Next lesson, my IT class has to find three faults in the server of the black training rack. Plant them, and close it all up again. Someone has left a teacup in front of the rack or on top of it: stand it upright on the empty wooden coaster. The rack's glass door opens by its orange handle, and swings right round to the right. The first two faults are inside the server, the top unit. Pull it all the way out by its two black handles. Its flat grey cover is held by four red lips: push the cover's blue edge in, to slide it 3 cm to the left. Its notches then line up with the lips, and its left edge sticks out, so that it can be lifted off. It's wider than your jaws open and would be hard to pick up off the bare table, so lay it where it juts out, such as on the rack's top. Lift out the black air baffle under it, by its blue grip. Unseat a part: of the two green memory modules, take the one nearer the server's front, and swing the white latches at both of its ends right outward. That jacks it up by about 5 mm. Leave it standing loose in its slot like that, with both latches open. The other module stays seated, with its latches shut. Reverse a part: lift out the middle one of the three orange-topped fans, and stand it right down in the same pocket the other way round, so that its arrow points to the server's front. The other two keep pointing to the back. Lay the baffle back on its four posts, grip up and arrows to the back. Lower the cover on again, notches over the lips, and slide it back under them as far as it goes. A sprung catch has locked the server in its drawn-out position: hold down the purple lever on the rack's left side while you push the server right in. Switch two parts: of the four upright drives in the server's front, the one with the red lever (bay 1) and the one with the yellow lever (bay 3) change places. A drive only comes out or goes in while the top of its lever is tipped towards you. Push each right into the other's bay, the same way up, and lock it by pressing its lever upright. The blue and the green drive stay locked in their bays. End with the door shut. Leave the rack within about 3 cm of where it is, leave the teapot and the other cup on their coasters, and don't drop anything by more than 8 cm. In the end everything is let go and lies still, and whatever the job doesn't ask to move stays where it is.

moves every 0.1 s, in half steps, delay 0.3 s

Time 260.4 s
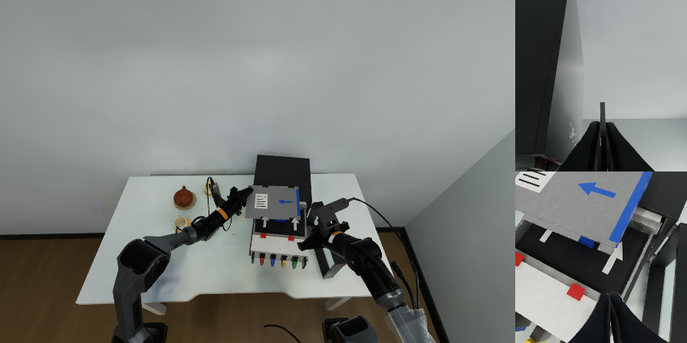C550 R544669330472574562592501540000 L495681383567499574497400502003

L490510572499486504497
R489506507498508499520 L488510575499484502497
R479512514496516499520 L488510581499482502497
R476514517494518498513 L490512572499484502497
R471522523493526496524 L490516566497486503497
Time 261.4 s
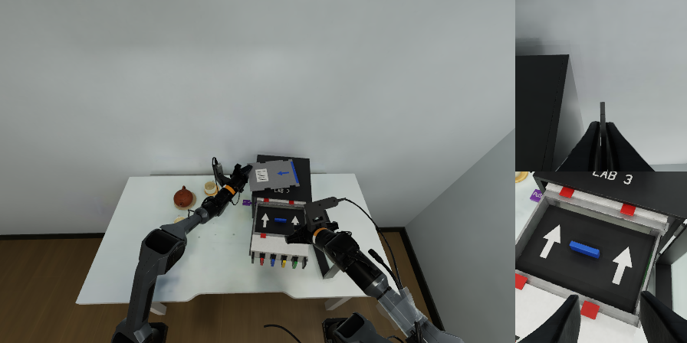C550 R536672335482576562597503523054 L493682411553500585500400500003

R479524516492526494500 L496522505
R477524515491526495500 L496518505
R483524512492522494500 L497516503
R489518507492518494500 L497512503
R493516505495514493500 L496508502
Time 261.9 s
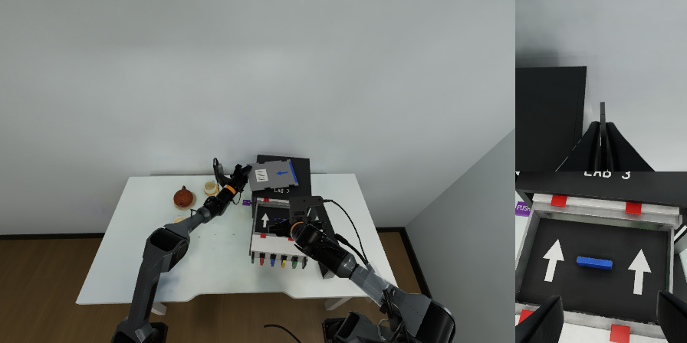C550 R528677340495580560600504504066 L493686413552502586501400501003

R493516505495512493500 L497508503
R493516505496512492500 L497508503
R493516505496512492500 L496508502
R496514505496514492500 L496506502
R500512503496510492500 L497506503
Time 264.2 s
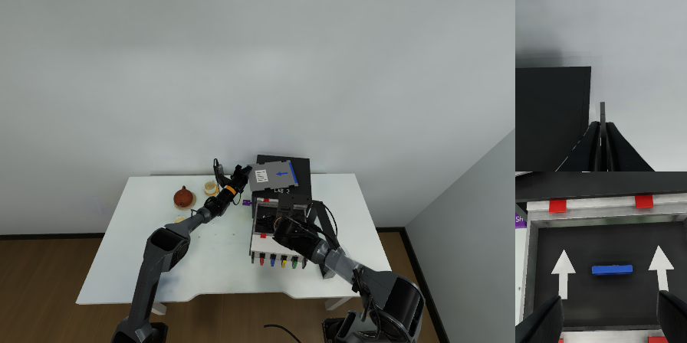C550 R523682344503582557599503490066 L493687413551502586501400502003

R510544519499500494500 L497508503
R510538516499500494500 L496508502
R511536514499502494500 L496506502
R511534512498502493500 L497506503
R511530509498502493500 L497506503
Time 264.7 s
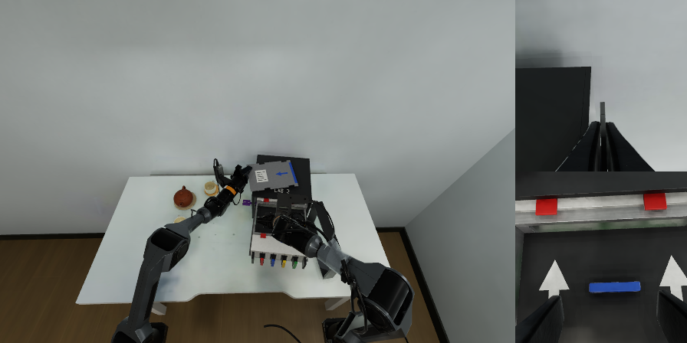C550 R523690349503582557599503490066 L493687413551501586501400501003

R509530508498502493500 L496506502
R509528508 L496506502
R511530506 L497506503
R512524504 L497506503
R512520502 L496506502
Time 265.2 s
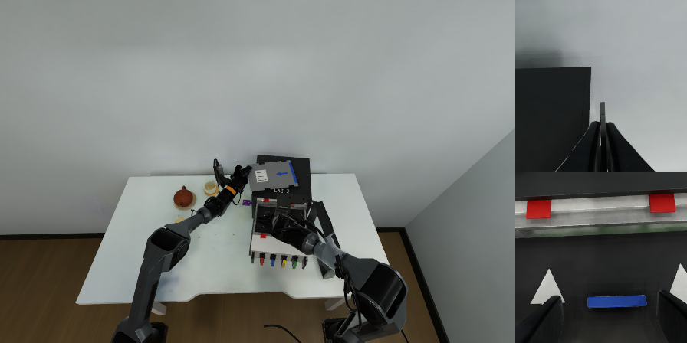C550 R523693352504582557599503489066 L493687413551501586501400501003

R511516499 L499506502
R510514498 L499506502
R510514498 L499506502
R510514498499500494494 L499506502
R510514498499500494494 L499506502
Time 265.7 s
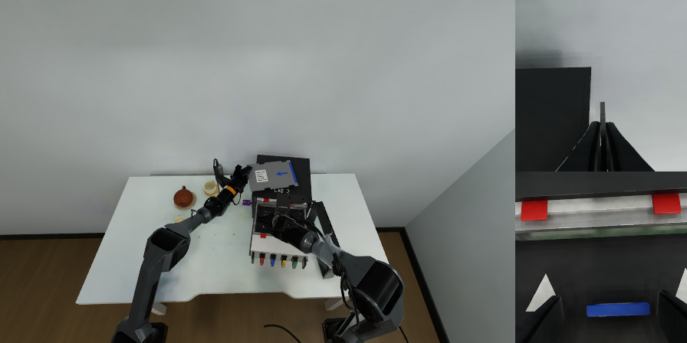C550 R523695352504582557599503489066 L492687413551501586501400501003

R511514496499500494488 L499506502
R511514496497502495488 L499506502
R511512496497502495488 L499504502
R510512498497502495488 L499504502
R507512495498500496488 L500504500
R504510495498500496488 L499504502
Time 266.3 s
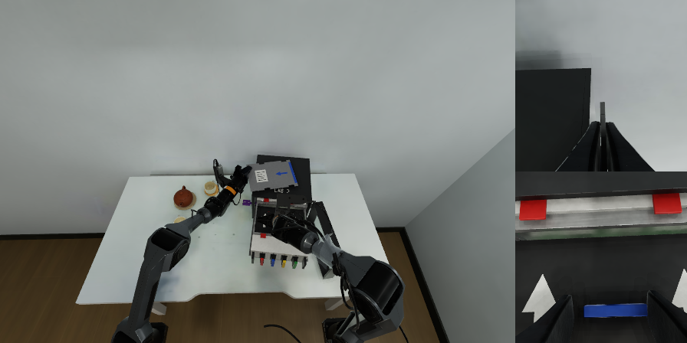C550 R524695353504582557599502489047 L492687413551501586501400501003

R504510495498500496494 L499506502
R504512495498500496494 L500504500
R504512495498500496494 L500504500
R504510495498500496504 L499504502
R504512495 L500504500
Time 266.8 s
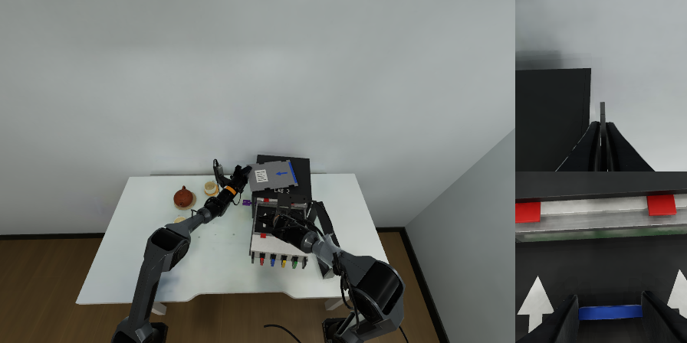C550 R524695353505582557599502489043 L492687413551501586501400501003

R504512495 L500506500
R504510495 L500504500
R504510495 L500504500
R504512495 L500504500
R504512495 L499504502
R504510495 L500504500
R504512495 L500504500
R504512495 L499504502
R504510495 L500506500
R505510494 L500504500
R506502499490500497500 L500504500
R506494502481500498500 L500504500
R505488507476500498500 L500504500
R505484507473500499500 L500506500
R505480504481500498500 L500504500
R505476504490500497500
R504478498 L500504500
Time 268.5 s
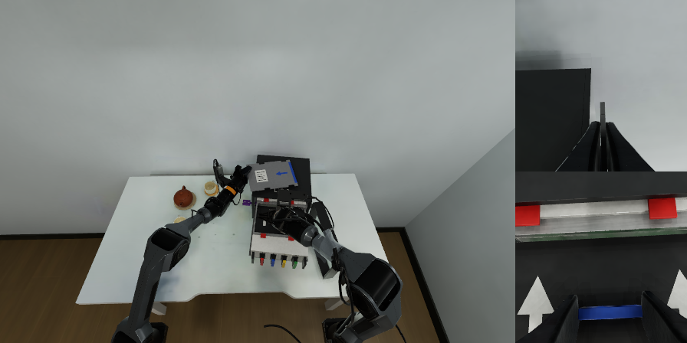C550 R525694353504588547599501488043 L492687413551501586501400501003

R504482495 L500504500
R504466495 L500504500
R505446497 L500504500
R508424509501498498500 L500504500
R509412520
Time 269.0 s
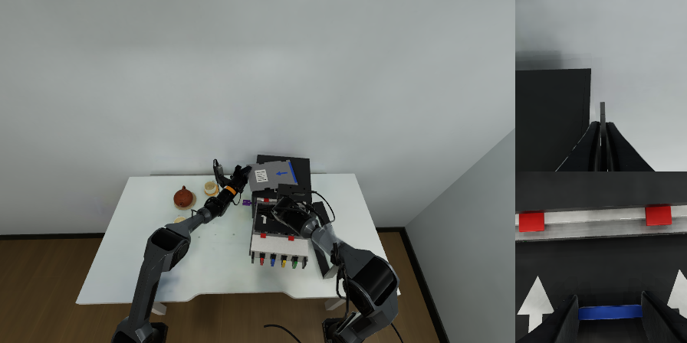C550 R525690354505590543599501488043 L492687413551501586501400501003

R510436544503494497500
R515466564504490495500
R515496574504488493500
R511508579504486493500
R507504583505484497500
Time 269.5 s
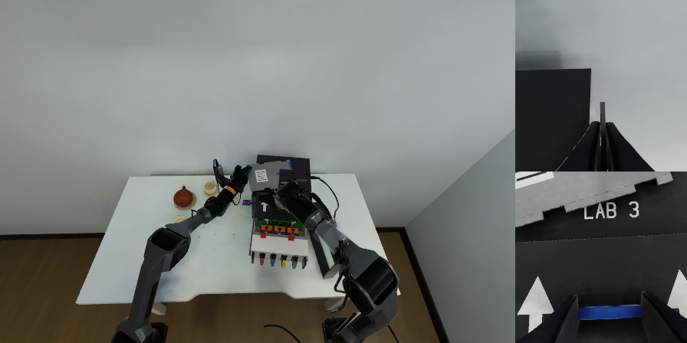C550 R525674361501588547600503492043 L492687413551501586501400501003

R503500585508482499500
R503500588510482498500
R503500588510484498500
R502500587510484498500
R504502581508484499500
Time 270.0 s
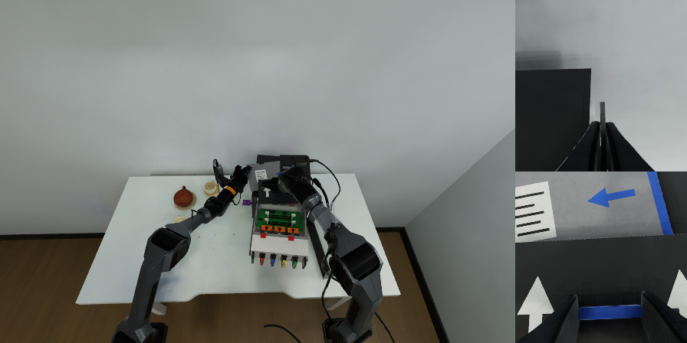C550 R527675379498586551600501502043 L492687413551501586501400501003

R502504571508486499500
R503506559506488499500
R499506548506490499500
R499504530504494498500
R500512516
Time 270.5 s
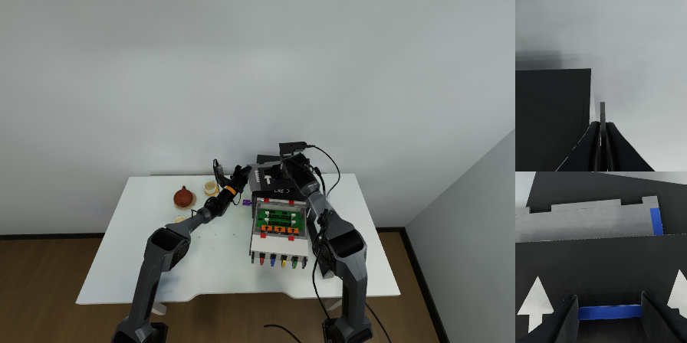C550 R527676395493583555599501512043 L492687413551501586501400501003

R500516510
R501518508
R502522507
R502520504
R502522501
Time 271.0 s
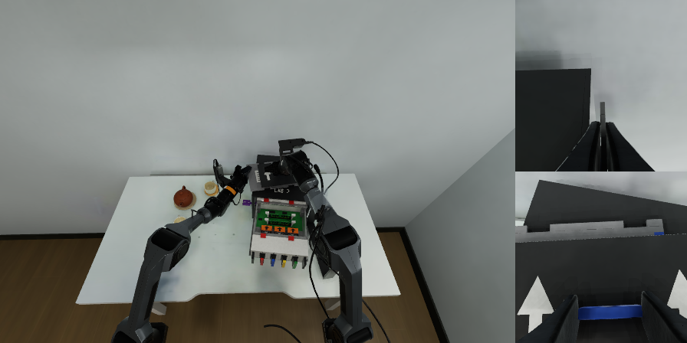C550 R527678400491582557599501514043 L492687413551501586501400501003

R502522501
R502524501
R502518501
R503510500
R503506500
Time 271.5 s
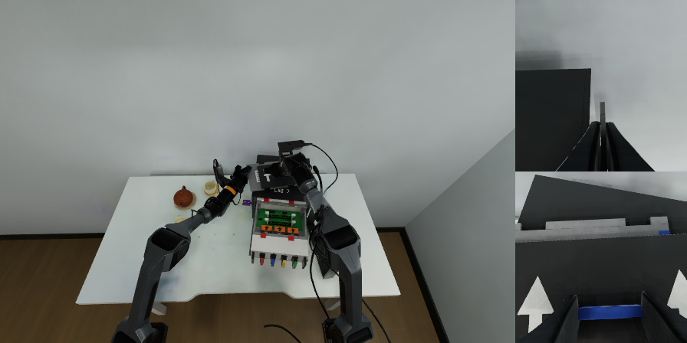C550 R527681400491582556599500515043 L492687413551501586501400501003

R504506498
R504506498
R504506498498500499519
R504506498498500499519
R504506498498500499511
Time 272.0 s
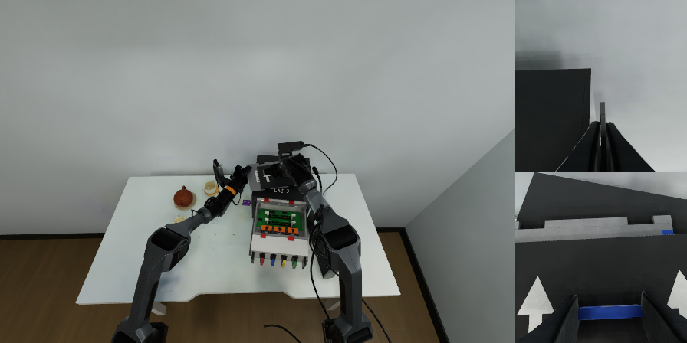C550 R527682400491582557599501515043 L492687413551501586501400501003

R503506497
R501506496
R501506496
R501506496
R501504496
R500504497
R500502497
R503502497
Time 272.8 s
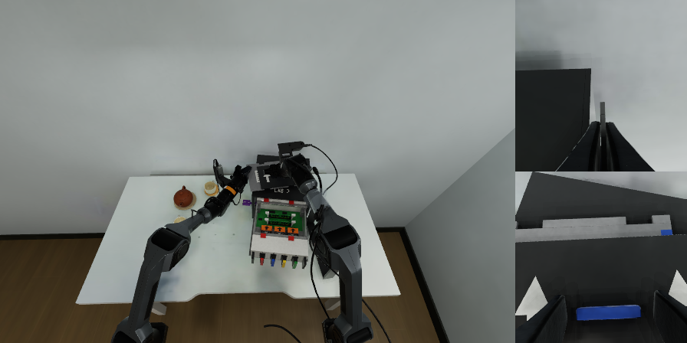C550 R527682400491582557599500515061 L492687413551501586501400501003

hold
R501502498
R500502497
R500502497
R500502497
R500502497
R500502497
hold
R501474486
R503448474
R502448450494506501500
R500456430492508501500
R493486414487512500500
R493510407483514499500
R495524405481516498500
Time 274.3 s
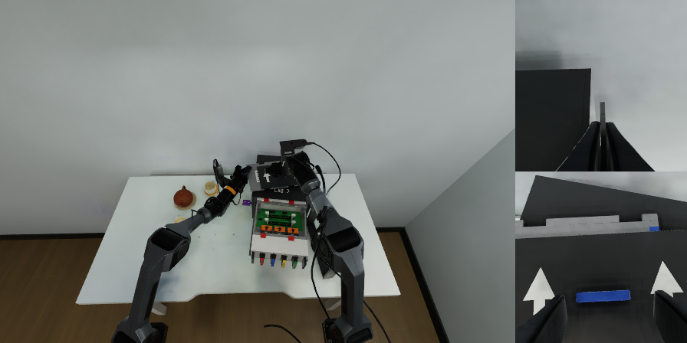C550 R528675395492582556599501513061 L492687413551501586501400501003

R497520431487512497500
R497522433487512497500
R497528428487514497500
R497536415484514497500
R497530433488512498500
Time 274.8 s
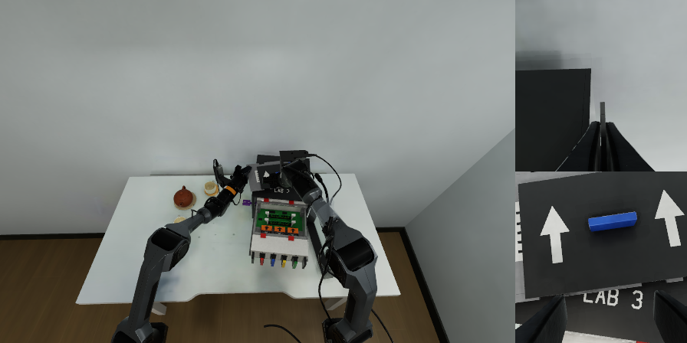C550 R526676379496587549600502505061 L492687413551501586501400500003

R499536438490512497500
R499538438490512497500
R498540439491510498500
R496536448493510499500
R497524466496506499500
